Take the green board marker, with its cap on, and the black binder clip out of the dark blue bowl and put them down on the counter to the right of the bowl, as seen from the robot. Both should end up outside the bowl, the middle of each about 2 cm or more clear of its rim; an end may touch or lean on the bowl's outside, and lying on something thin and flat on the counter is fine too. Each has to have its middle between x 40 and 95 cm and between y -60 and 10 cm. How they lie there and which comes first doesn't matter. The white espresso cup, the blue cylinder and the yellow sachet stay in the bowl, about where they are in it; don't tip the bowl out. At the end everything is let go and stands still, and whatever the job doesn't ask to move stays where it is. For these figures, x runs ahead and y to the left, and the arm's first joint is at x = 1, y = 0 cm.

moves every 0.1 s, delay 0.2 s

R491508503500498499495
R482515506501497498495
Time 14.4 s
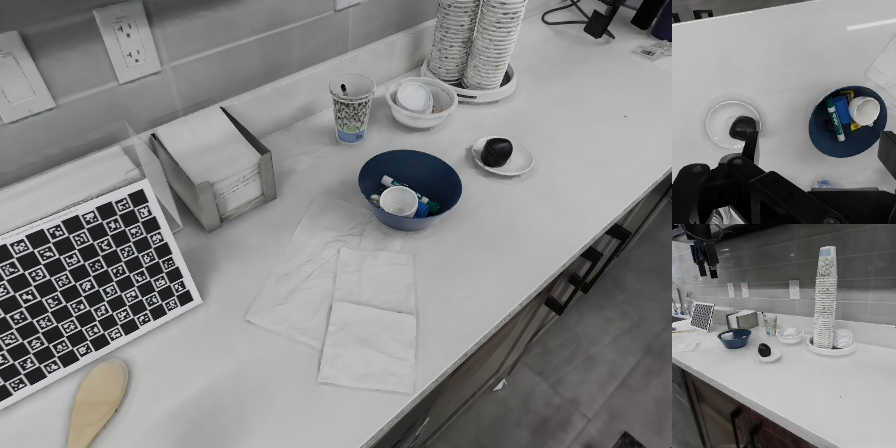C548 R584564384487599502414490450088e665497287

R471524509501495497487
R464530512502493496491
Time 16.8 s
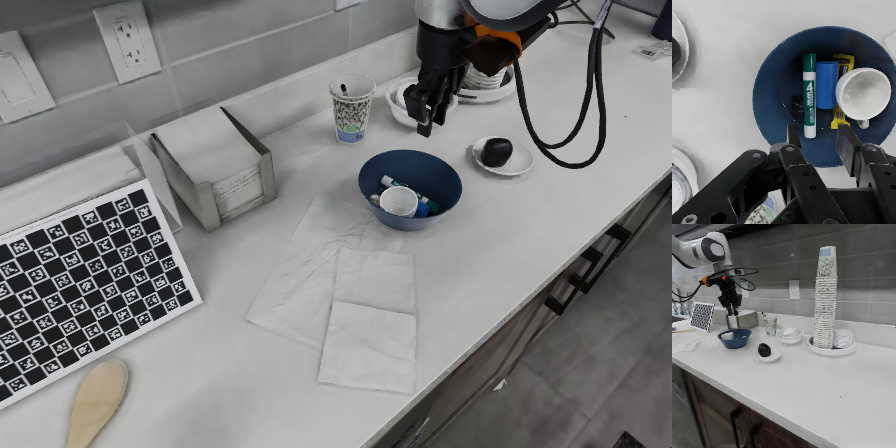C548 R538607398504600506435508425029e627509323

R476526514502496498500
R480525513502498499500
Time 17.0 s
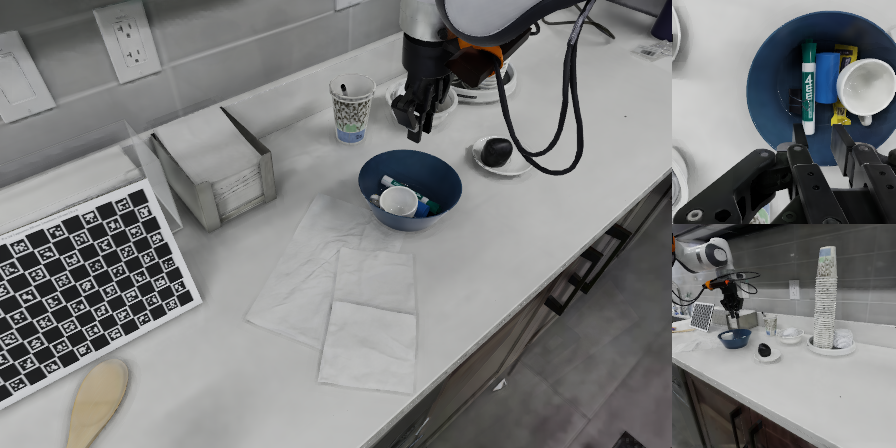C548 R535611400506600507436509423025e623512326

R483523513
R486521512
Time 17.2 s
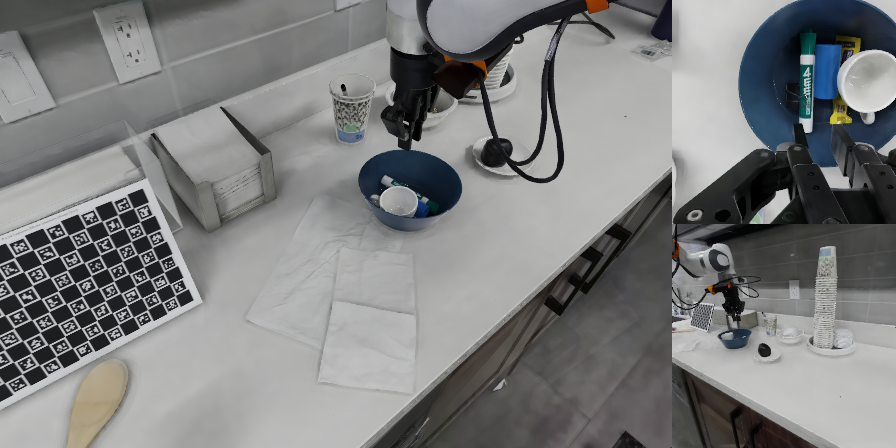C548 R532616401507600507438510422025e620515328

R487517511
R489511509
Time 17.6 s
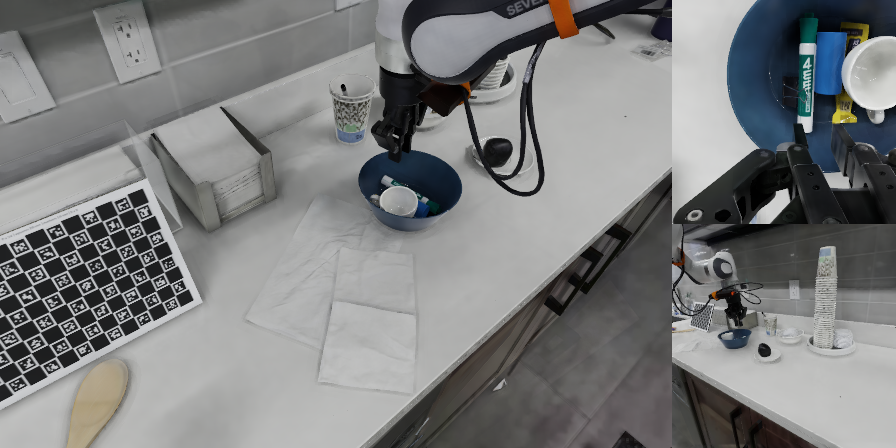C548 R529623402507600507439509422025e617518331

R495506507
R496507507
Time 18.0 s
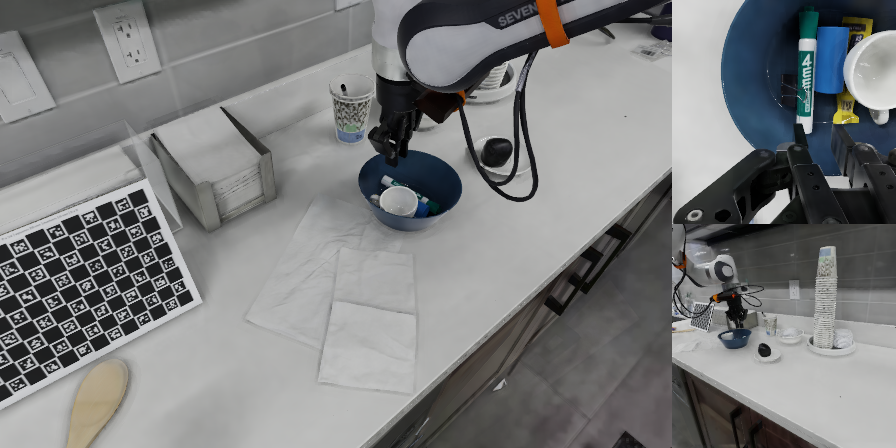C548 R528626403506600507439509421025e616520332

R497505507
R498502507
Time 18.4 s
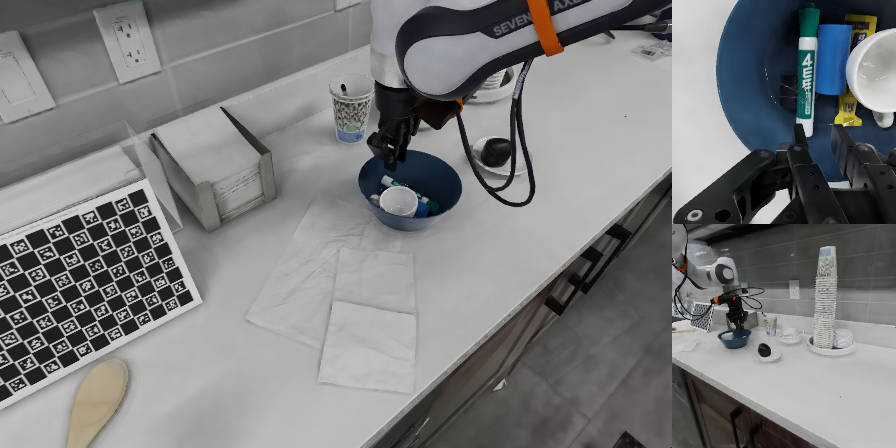C548 R528629403506600507439509421025e615521333

R498498506
R498498506
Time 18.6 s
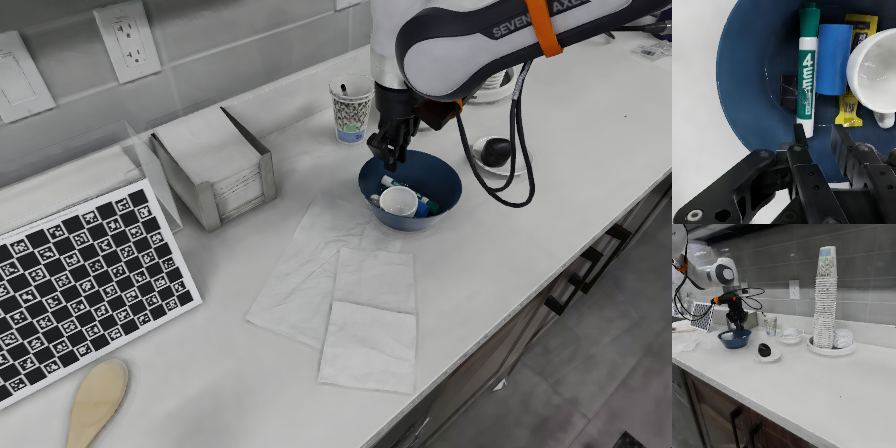C548 R528629403506600507439509421025e615521333

R498498505
R497499503
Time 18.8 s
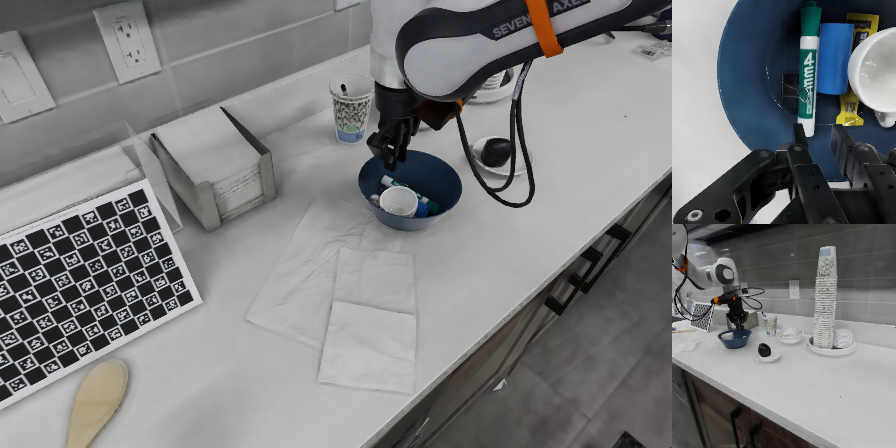C548 R528629403507600507439510421025e615521333

R498500502
hold
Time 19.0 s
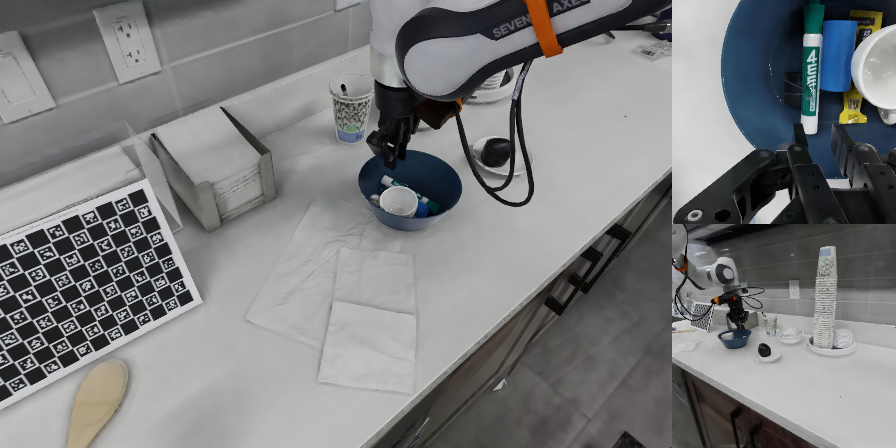C548 R528628404507599508439511422025e615521333

hold
hold
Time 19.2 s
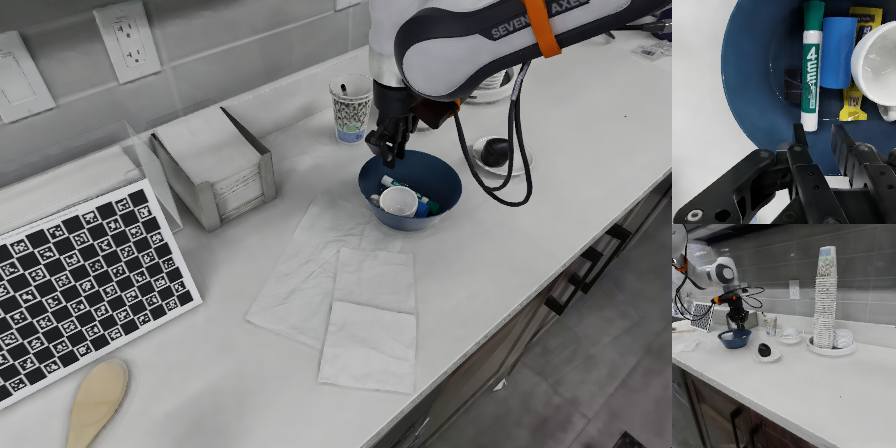C548 R527628404507599509438511422025e615521333

hold
hold
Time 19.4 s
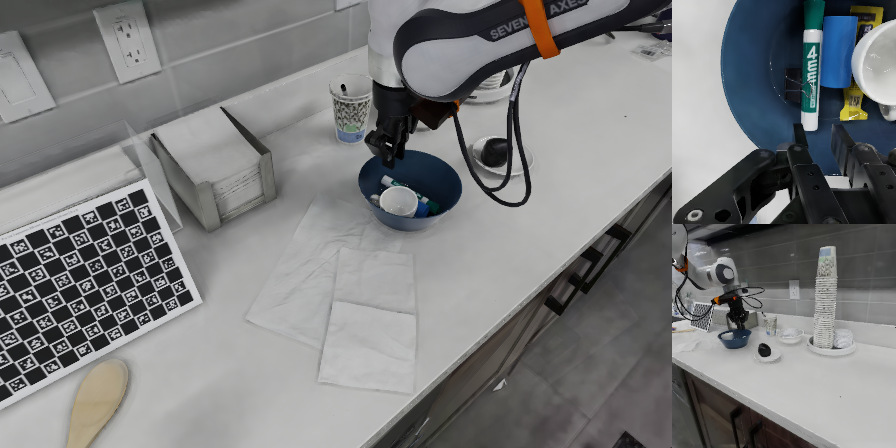C548 R527628405507599509438511422025e614521333

hold
R500511500
R501521500
R501522500
R501524501
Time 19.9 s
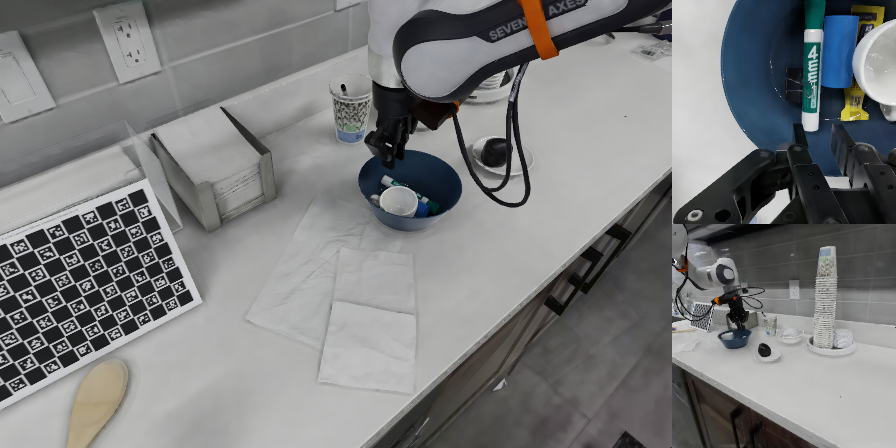C548 R527630405507599509438511422025e614522333

R502522501
R502519500
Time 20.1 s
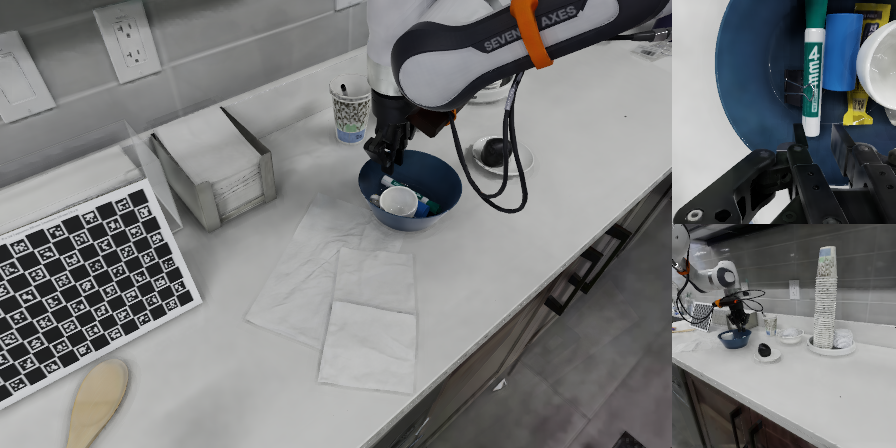C548 R527634405507599508439511422025e613523334

R502514500
R502511499
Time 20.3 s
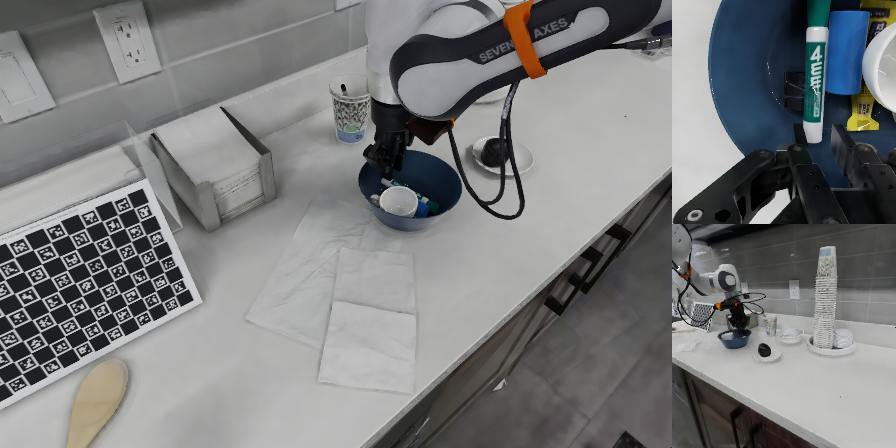C548 R527637405507599508439511422025e612525335

R502509499
R503509499
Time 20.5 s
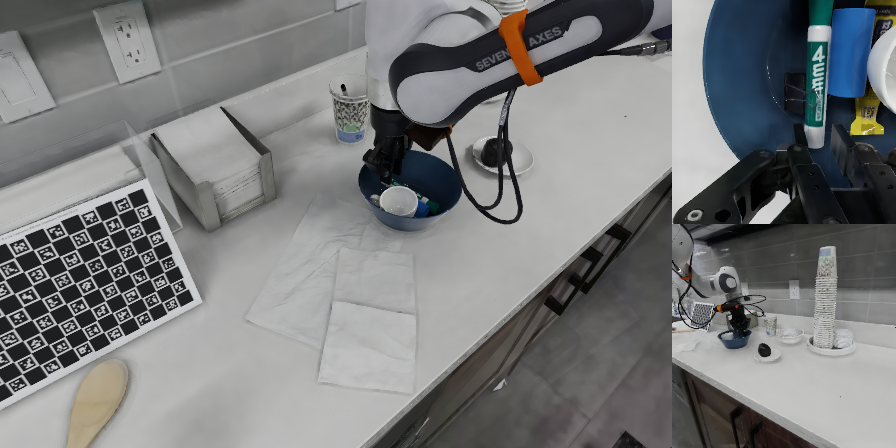C548 R527638405507599508439511422025e612525335

R503508499
R503509499
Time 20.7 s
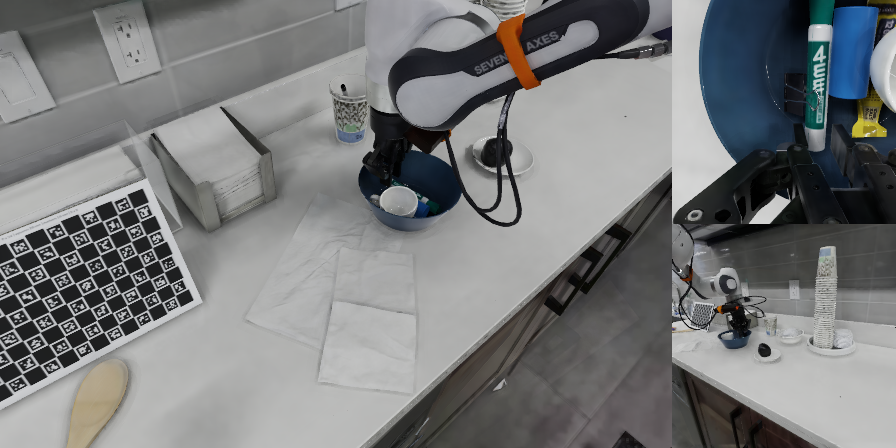C548 R527640406507599508439511422025e612526336

R503510499
R503508498
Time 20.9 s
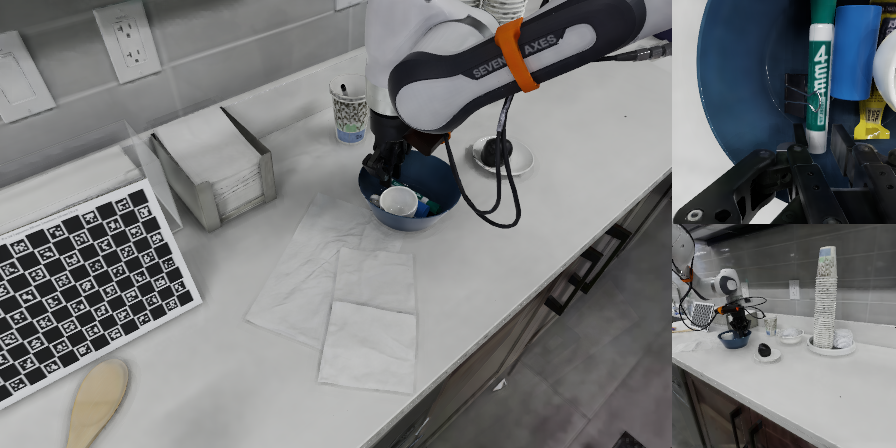C548 R527641406507599508439511422025e611526336

R503505498
R503502498
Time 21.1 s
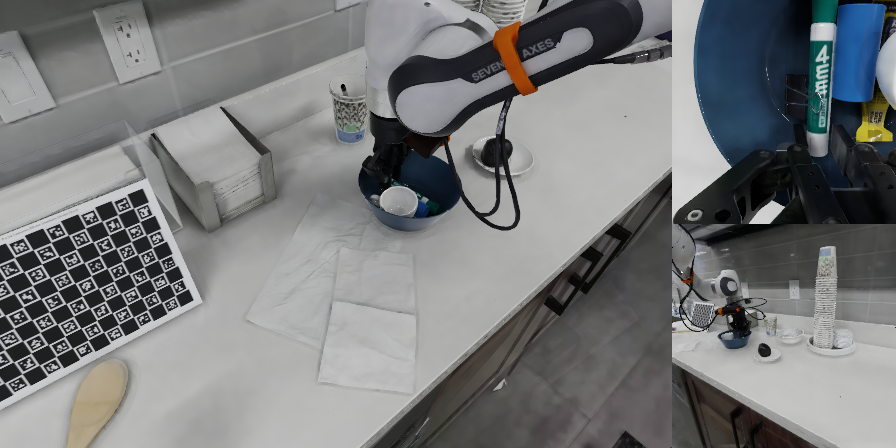C548 R527642406507599508439511422025e611527336

R503501498
R503501498
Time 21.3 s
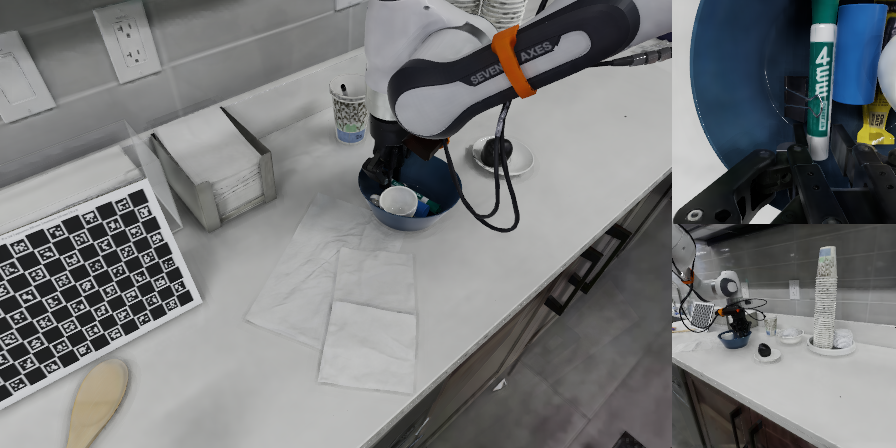C548 R528643406507599508439511422025e611527336

R503501498
R503500498
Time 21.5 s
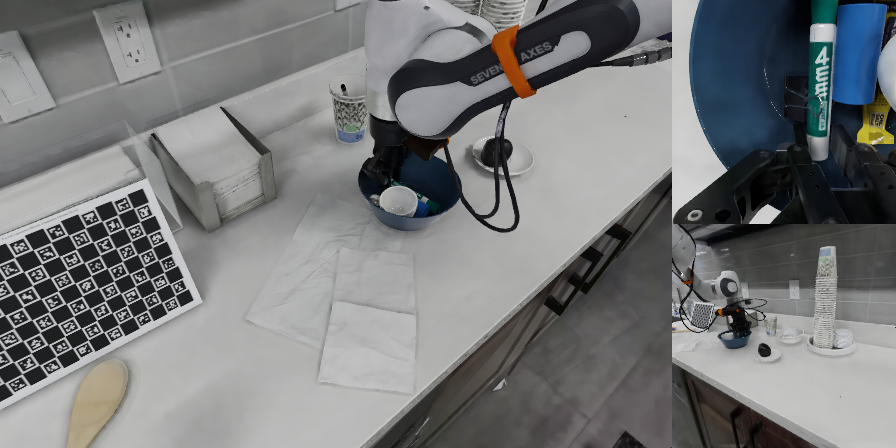C548 R527643406507599508439511422025e611527336

R503499499
R503498499
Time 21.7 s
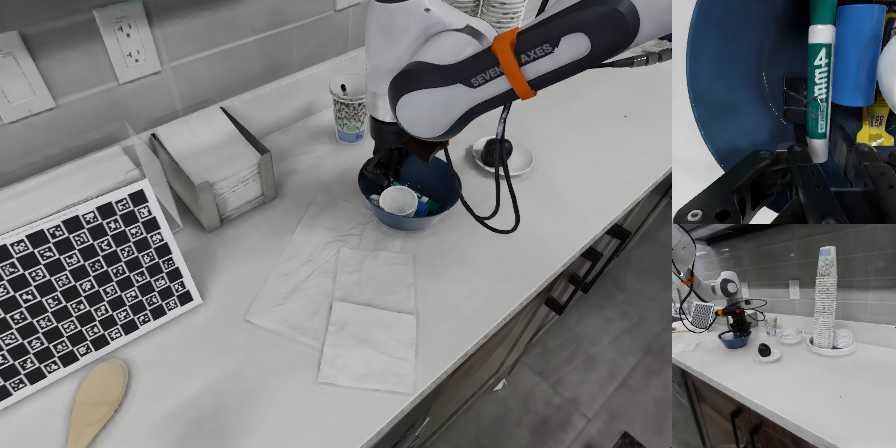C548 R527643406507599508438511422025e611527336

R502497499
R502496499
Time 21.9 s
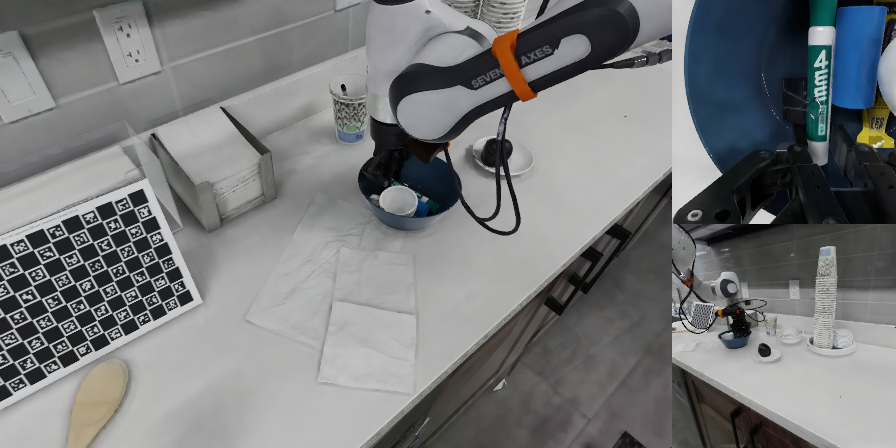C548 R528644406507599509438511422025e611527336

R502496499
R501497499
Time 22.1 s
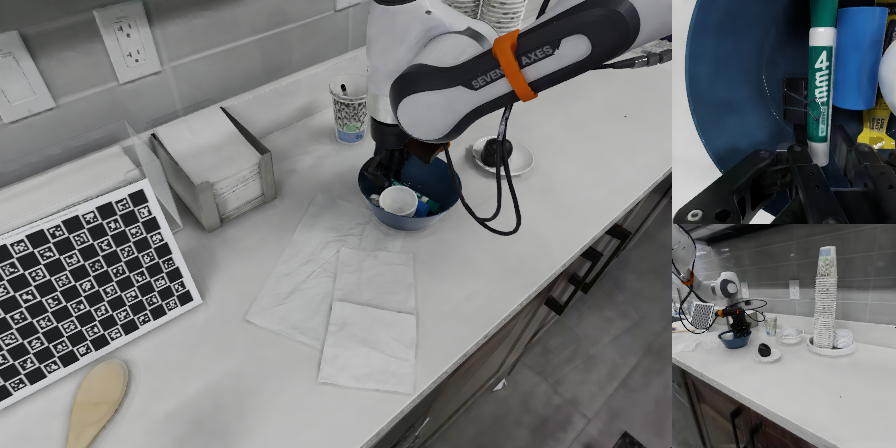C548 R528644406507599509438511422025e611527336

R501499499
hold
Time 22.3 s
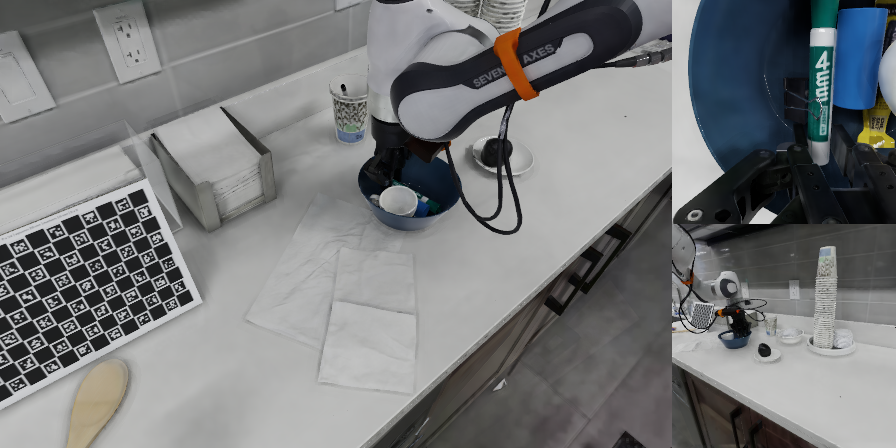C548 R528643406507599509438511422025e611527336

hold
hold
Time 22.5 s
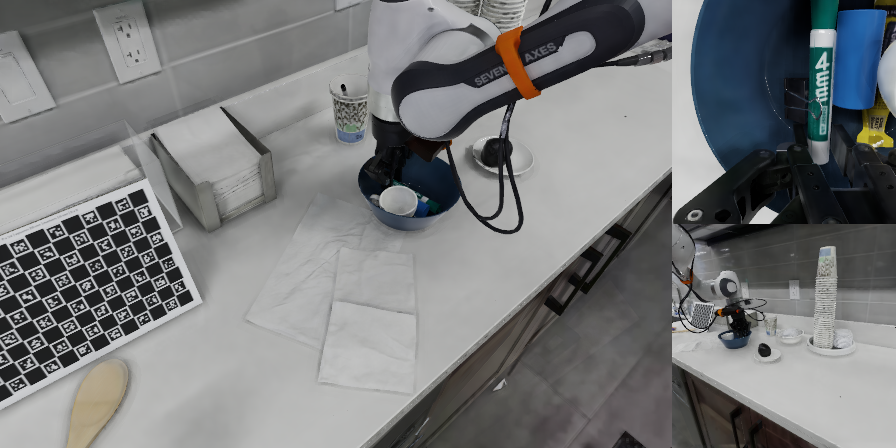C548 R528643406507599509438511422025e611526336

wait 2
R499500500499500500474
R499500500499500500474
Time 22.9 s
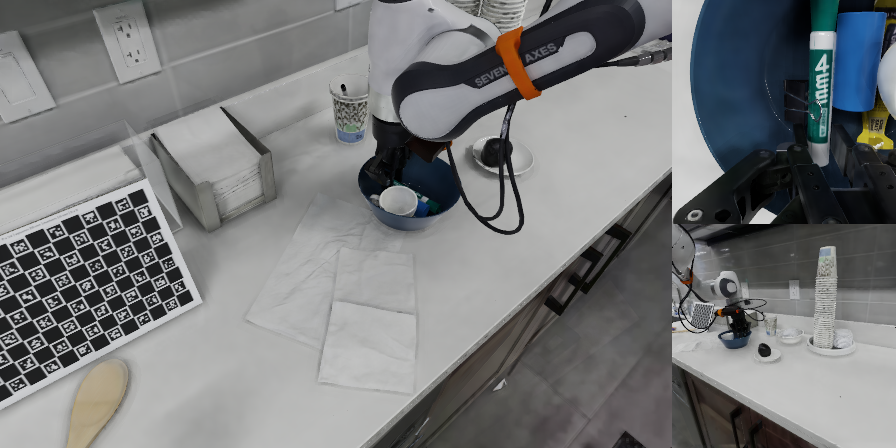C548 R528643405507599509438511422025e611526336

R499500500499500500478
R499500500499500500484
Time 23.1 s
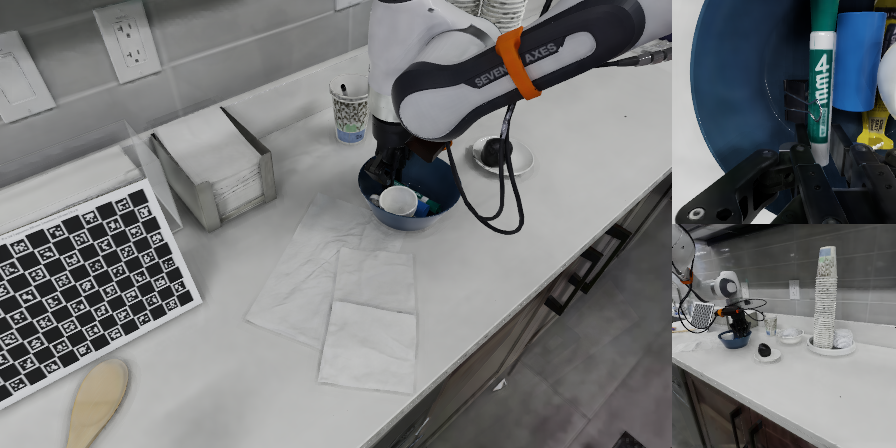C548 R528643405507599509438511422019e611526336

R499500500499500500484
R499500500499500500484
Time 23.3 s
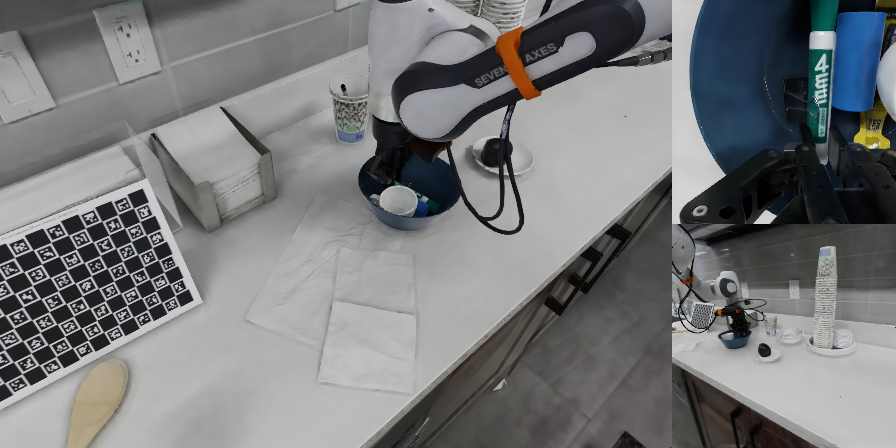C548 R528643405507599509438511422016e611526336

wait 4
R499496500
R499492499
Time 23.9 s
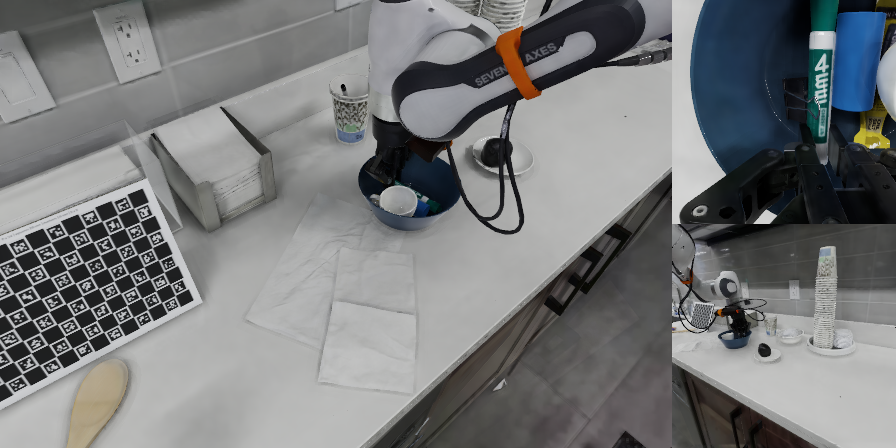C548 R528643406507599509438511422016e611526336

R498485498
R497479497
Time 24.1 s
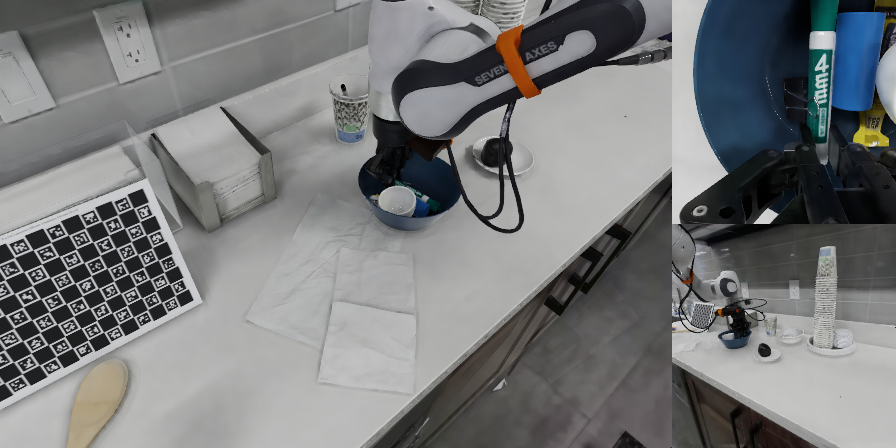C548 R529643406507599508438511422016e611526336

R498467495
R498458495
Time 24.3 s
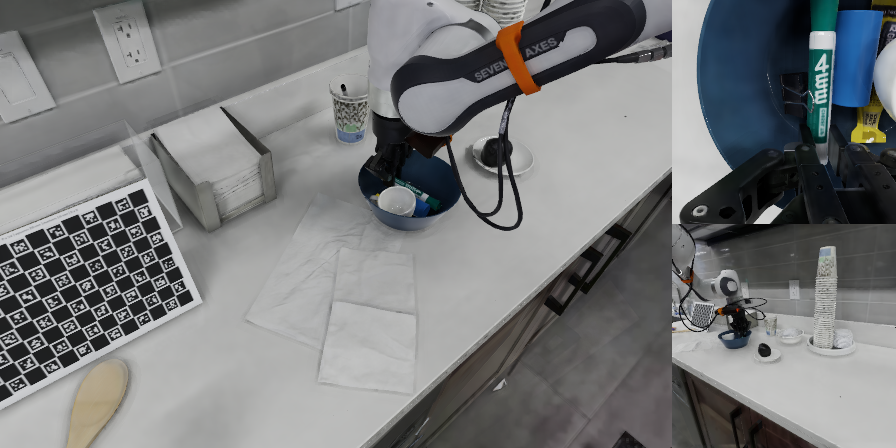C548 R528640406507599508438511422016e612526336

R500452495
R501450496
